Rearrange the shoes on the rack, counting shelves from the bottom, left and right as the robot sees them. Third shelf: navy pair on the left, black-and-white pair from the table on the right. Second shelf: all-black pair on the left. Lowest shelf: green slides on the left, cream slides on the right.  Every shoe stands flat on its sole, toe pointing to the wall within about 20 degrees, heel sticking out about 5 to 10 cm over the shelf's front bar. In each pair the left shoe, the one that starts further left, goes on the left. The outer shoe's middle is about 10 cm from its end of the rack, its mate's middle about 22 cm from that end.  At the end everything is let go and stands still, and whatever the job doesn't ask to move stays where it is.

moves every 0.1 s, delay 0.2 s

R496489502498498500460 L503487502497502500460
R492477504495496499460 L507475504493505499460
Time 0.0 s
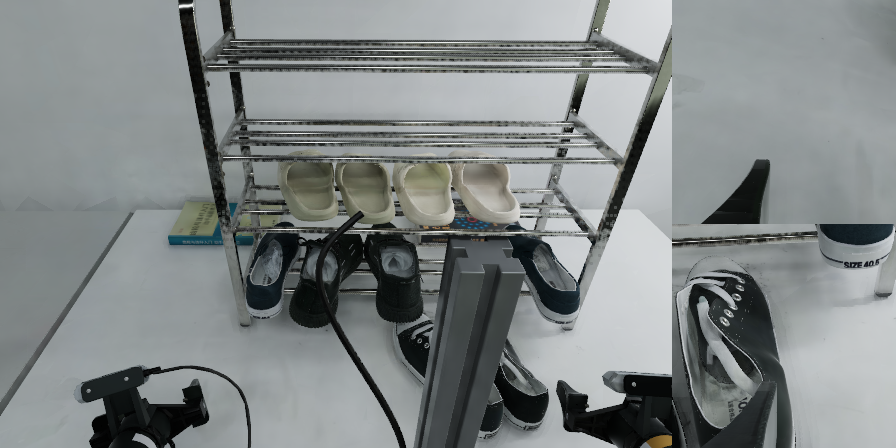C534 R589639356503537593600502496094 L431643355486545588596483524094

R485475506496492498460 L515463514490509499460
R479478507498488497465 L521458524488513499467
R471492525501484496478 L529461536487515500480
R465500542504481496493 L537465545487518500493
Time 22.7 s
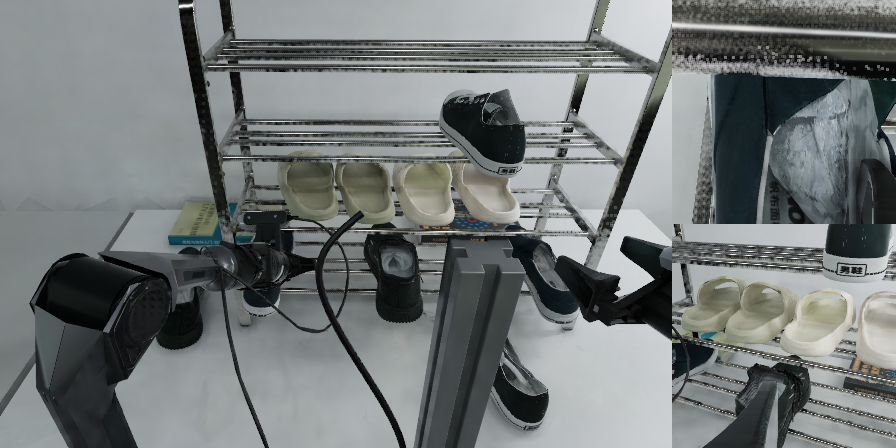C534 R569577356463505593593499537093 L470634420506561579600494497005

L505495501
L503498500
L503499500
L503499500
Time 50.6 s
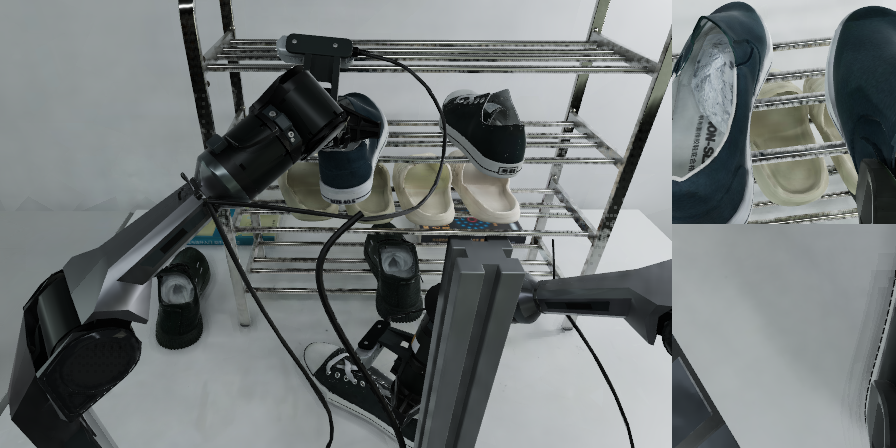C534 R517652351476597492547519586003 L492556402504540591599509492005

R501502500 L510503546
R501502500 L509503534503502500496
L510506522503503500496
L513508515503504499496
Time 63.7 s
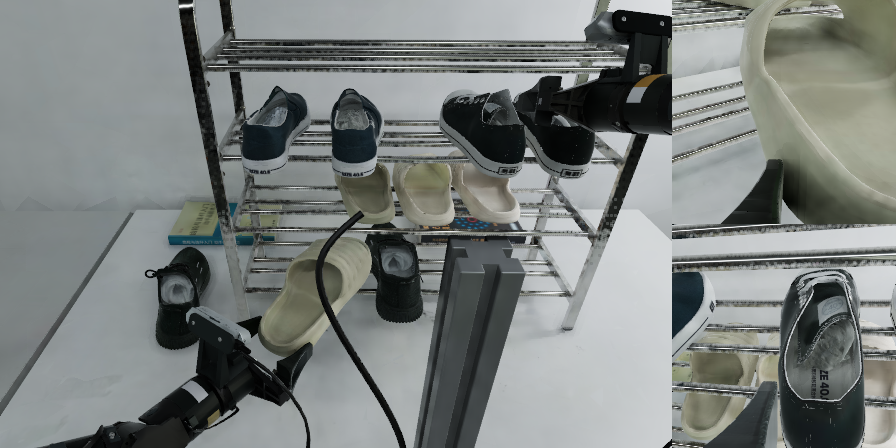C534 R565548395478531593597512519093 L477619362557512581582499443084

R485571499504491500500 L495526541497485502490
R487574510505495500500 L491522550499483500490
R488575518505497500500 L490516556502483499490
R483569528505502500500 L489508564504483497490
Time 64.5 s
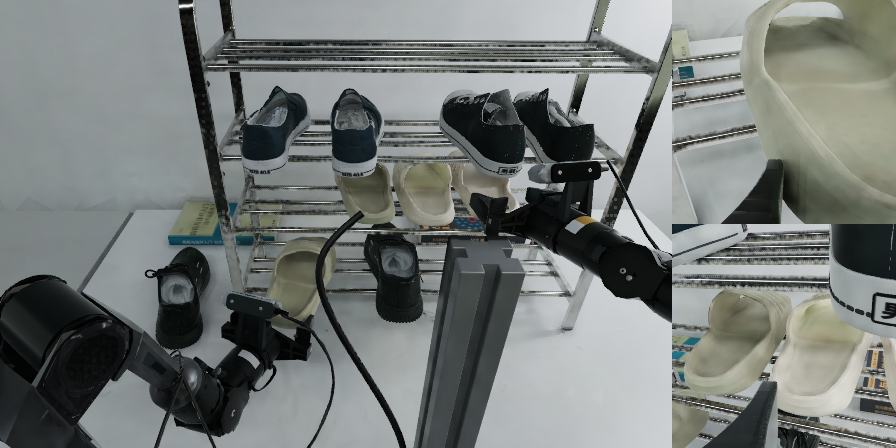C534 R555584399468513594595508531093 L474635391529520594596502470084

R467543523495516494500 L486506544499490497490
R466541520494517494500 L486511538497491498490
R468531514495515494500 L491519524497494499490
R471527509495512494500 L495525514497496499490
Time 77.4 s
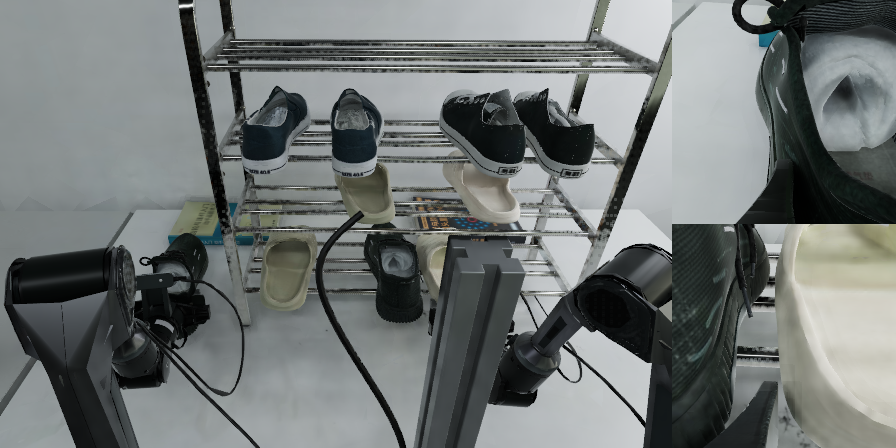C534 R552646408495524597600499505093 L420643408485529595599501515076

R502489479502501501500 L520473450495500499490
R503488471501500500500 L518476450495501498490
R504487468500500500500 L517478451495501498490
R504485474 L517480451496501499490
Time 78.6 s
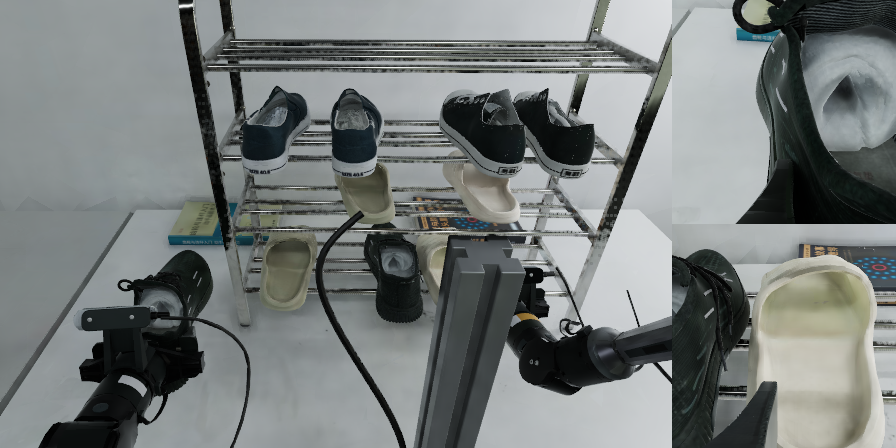C534 R561627402493526596600502506093 L435616359493533594600501507076

R519448519504496498500 L536475488504519497490
R514459518503497498500 L536474508506519497490
R511468518502498499500 L536472522508520496490
R506480512 L534470541510517496490
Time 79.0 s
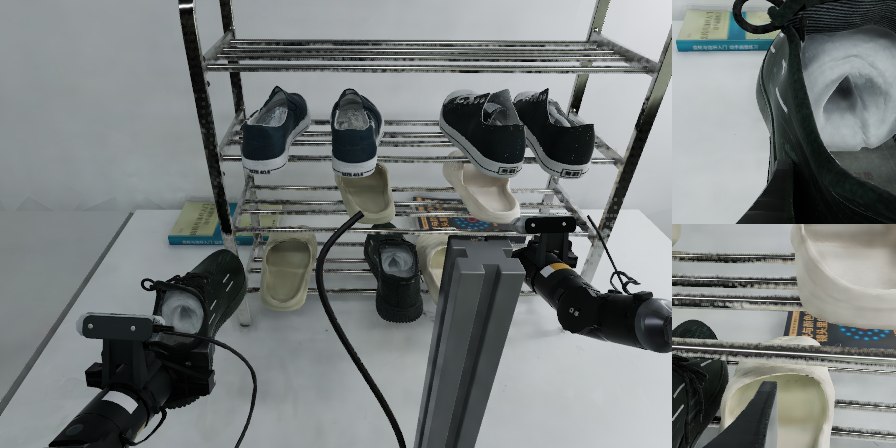C534 R569610410490522597599501510093 L446610352512531594599498488076

R502489506 L531469553512514495490
R499496502 L527474561512507496490
R499497501 L524480563511501496490
R499497501 L522487564508494498490
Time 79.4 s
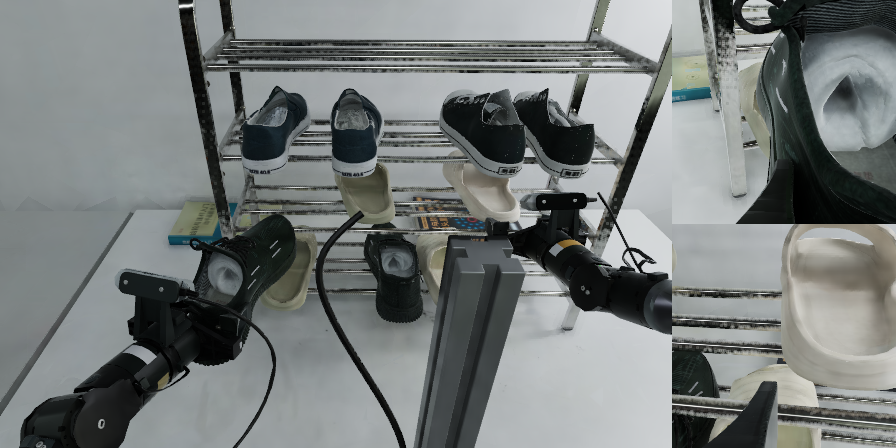C534 R571604413489521597599501511093 L458602364532521592595496468076

R499497501 L521489564506488499490
R500498501 L518489561503484501490
L514489558500481501490
L513492555497483502490
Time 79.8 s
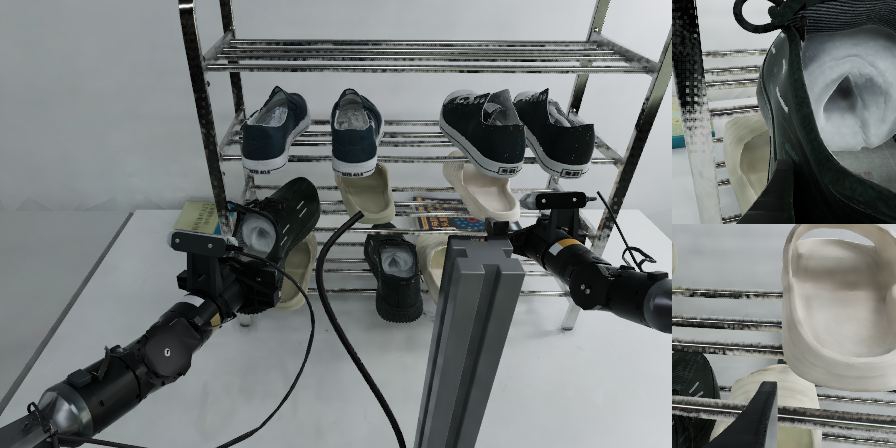C534 R571603413488520597599501512093 L466600384528514595596495472076

L514493553496486502490
L514494549496490502490
L514496545495493502490
L512501535496496502490
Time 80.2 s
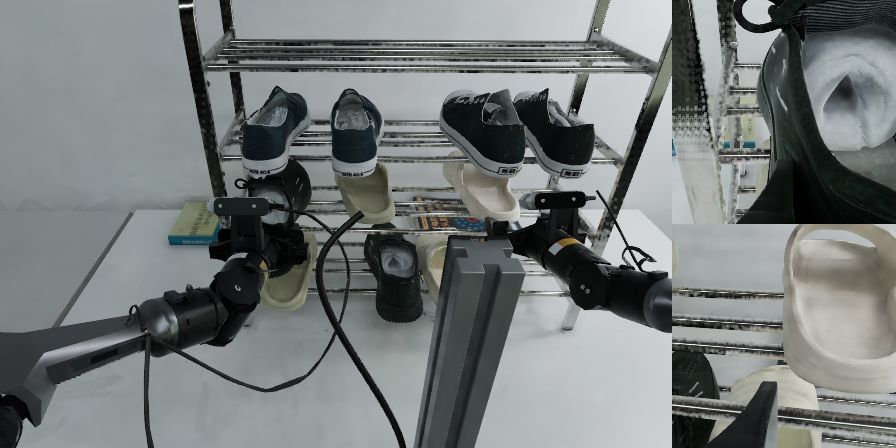C534 R571603413488520597599500512093 L470599403507519598600497494076

L509505527
L507504516
L507502509
L507501505
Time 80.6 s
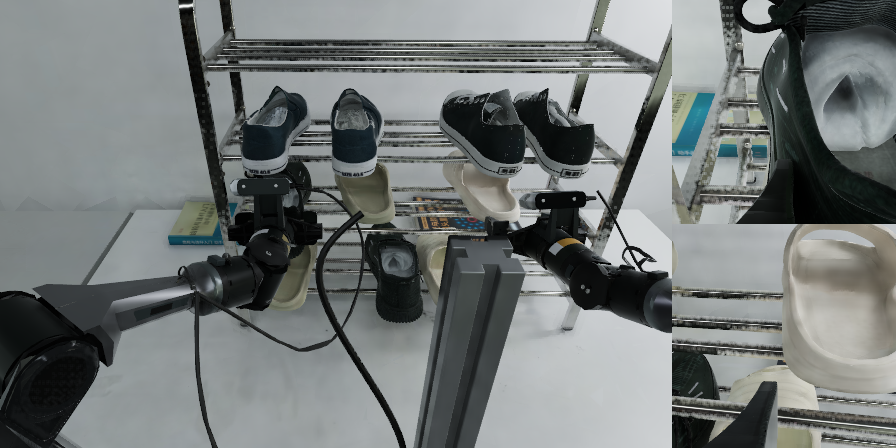C534 R571603413488520597599500512093 L472600413499523597600499501076

L508501505
L508501505
L508502504
L507502503500503500490
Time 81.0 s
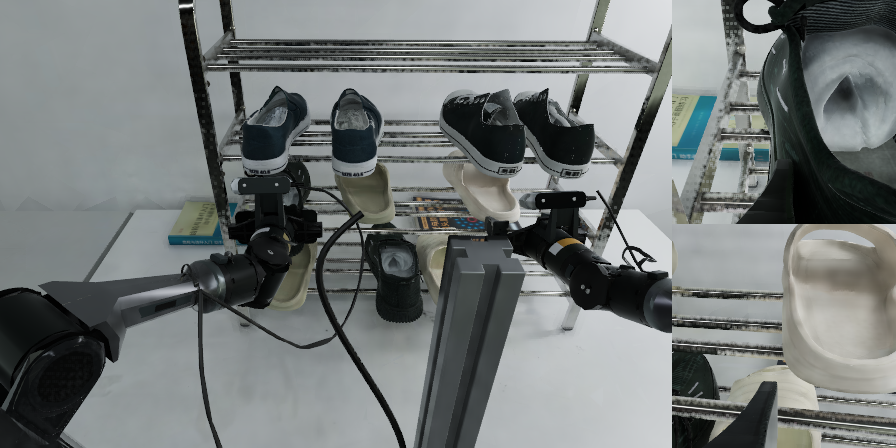C534 R571603413488520597599500512093 L472600414499522597600500502076

L507502501
L506502501
L505502500
L504502500
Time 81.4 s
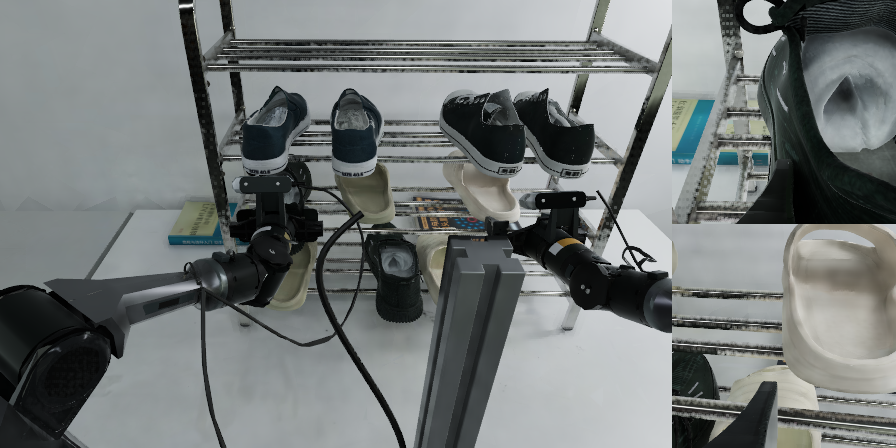C534 R571603413488520597599500512093 L472600415499522598600500501076

L503501499
L503502499
L503502499
L502501499
L502501499
L502501499
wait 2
R498506513 L501501500499500499519
R496513526501501500500 L501501500499500499519
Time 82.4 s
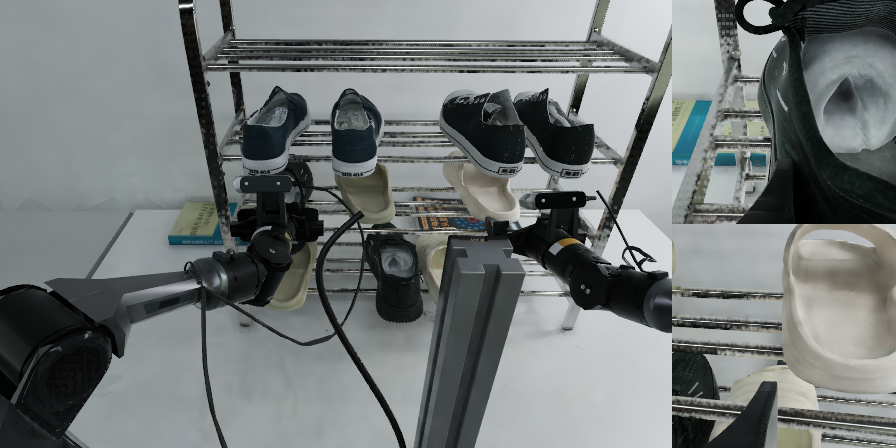C534 R571603413488520597599500512093 L472600415500522598600500500076

R495514535 L501501500499500500516
R495511537 L496502500
R496504531 L495499490
R497501525 L495496480
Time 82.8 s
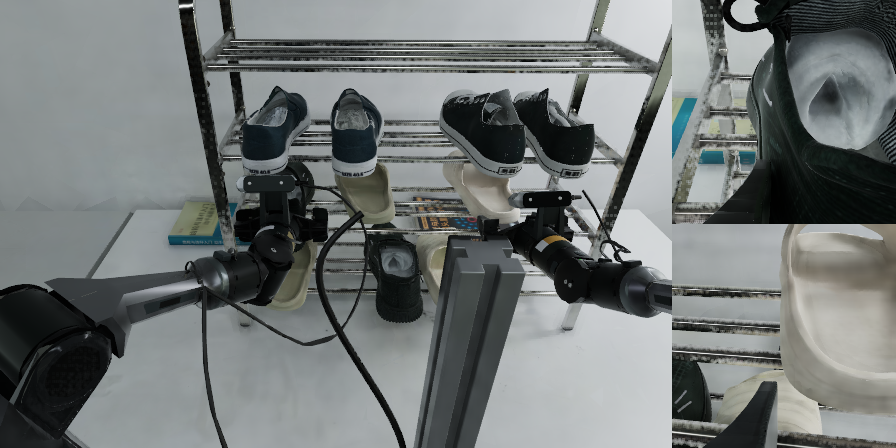C534 R570607422489521597599500511093 L474600415502523597600498498093

R498500514 L495493471
R499499506 L493491466
L491491466
L491492466
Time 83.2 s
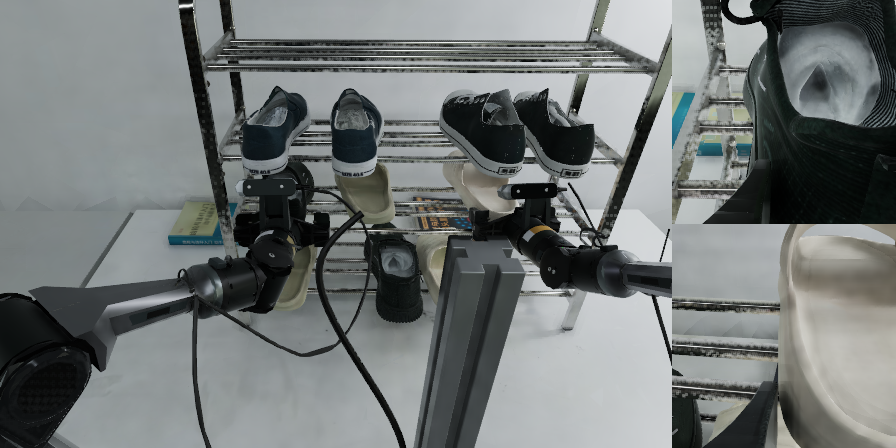C534 R569609430489520597599500511093 L475599409503523597600498498093

L491493467
L491493469
R501500500500500500460 L490499481501502501500
R501500500500500500460 L489506493502506500500
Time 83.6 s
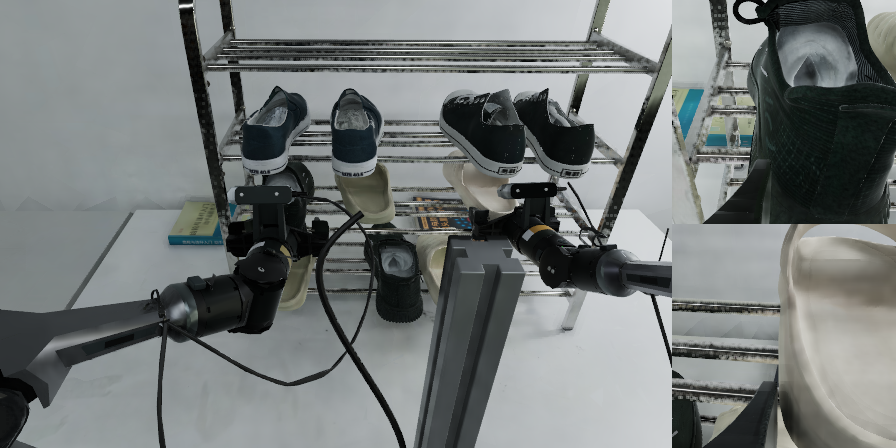C534 R569608430489520597599500511093 L475595398503522597600498498093

R500500500500500500460 L490512502502512498500
R500500500500500500460 L493514506502517497500
R500500500500500500460 L496511503499519497500
L499508499496519498500
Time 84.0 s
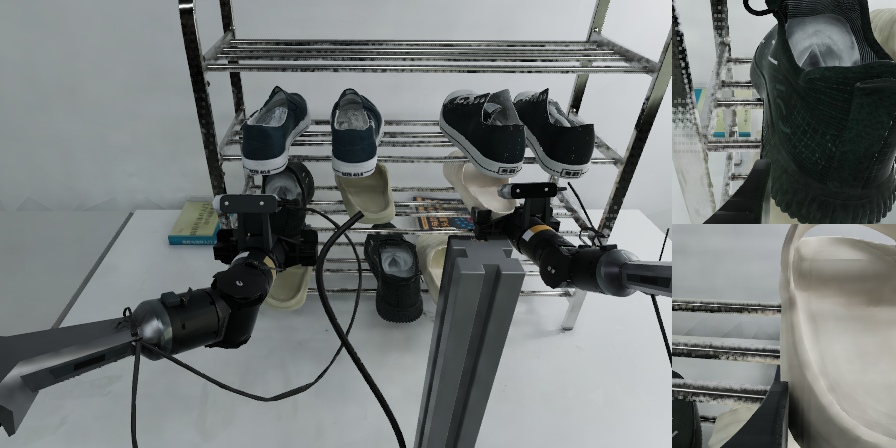C534 R569609430489520597599500511084 L472597396510521597599496491093

R501496496 L501504494493515500500
R501493493 L502502491491512501500
R502491490 L505497490490509502500
R502490488 L508492489490506502500
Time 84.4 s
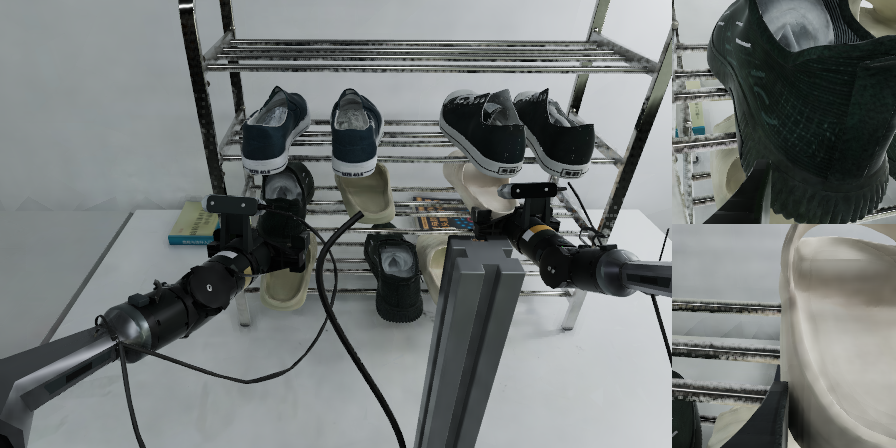C534 R569608430489520597599500511084 L472600397530526592595491471093

R502492490 L511493489491504502500
R501494494 L507494491493499504500
R501496496 L510494491493497505500
R501496497 L518496492493494505500
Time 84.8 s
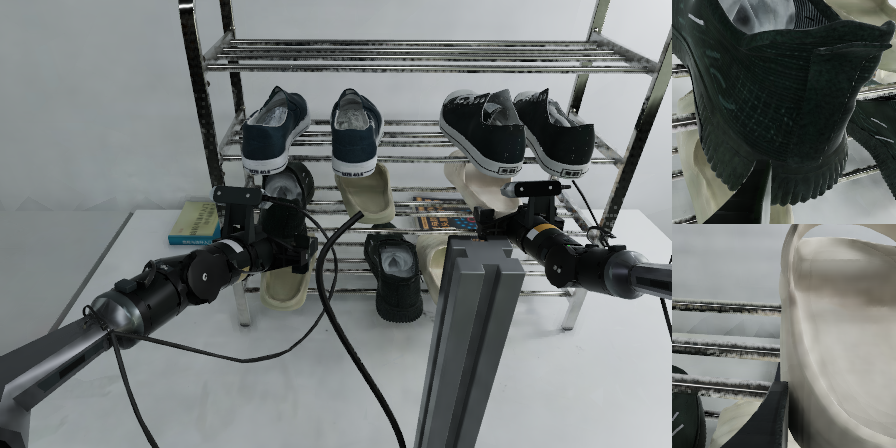C534 R569607427489521597599499512084 L476600393538537585592488463093

R500496497 L526499494492493504500
R500496497 L537510500493489504500
R500496497 L545517505494486505500
R499497498 L554524509497483505500
